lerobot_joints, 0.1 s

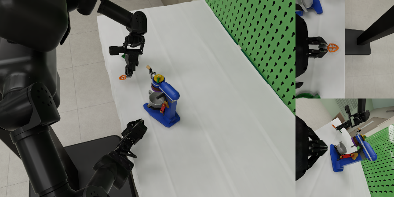R joints -23 -56 85 -105 -66 -19 -1, 350 -62 83, 54 77 -33, 64 -64 -43, 0. L joints -70 49 -102 -67 -34 -66 -40, 357 285 57, -25 -17 -95, -6 99 -16, 17. Camera 242 -662 1050, 14 60 -79, 97 -23 0
{"right_j1.pos": -23.3, "right_j2.pos": -56.2, "right_j3.pos": 85.2, "right_j4.pos": -104.7, "right_j5.pos": -66.3, "right_j6.pos": -19.1, "right_j7.pos": -0.8, "right_grip.pos": 0, "left_j1.pos": -70.3, "left_j2.pos": 49.5, "left_j3.pos": -101.6, "left_j4.pos": -67.2, "left_j5.pos": -34.4, "left_j6.pos": -66.2, "left_j7.pos": -40.4, "left_grip.pos": 16}

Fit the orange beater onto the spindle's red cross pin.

{"right_j1.pos": -22.6, "right_j2.pos": -56.6, "right_j3.pos": 85.0, "right_j4.pos": -106.8, "right_j5.pos": -69.5, "right_j6.pos": -18.6, "right_j7.pos": -1.6, "right_grip.pos": 0, "left_j1.pos": -70.3, "left_j2.pos": 49.5, "left_j3.pos": -101.6, "left_j4.pos": -67.2, "left_j5.pos": -34.4, "left_j6.pos": -66.2, "left_j7.pos": -40.4, "left_grip.pos": 5}
